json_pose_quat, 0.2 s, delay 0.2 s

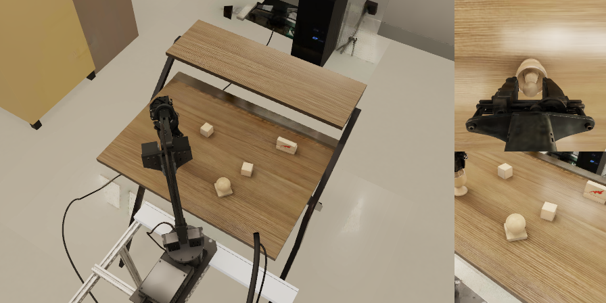R 250 218 84, -1 0 -100, 2 100 0, 31. Camera -331 -321 1102, 50 29 -81, 50 -86 0
{"arm": {"position": [0.250, 0.218, 0.084], "rotation": [0.006, -0.011, -1.000, -0.001], "gripper": 0.031}}

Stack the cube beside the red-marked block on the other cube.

{"arm": {"position": [0.264, 0.211, 0.101], "rotation": [0.015, -0.029, -0.999, 0.009], "gripper": 0.045}}
